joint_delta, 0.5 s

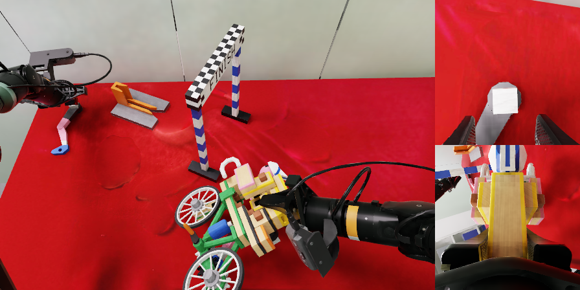R joints 23 74 -18 -78 -37 -34, 203 -83 160, 34 77 -54, -38 -41 -83, 31. L joints 14 132 -99 -3 31 8, 550 425 69, 45 6 -89, 12 -99 0, 40. Camera 13 -3 693, 52 3 -85, -1 -100 -4

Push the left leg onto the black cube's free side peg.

R464517489455452464469 L499500494497510503501
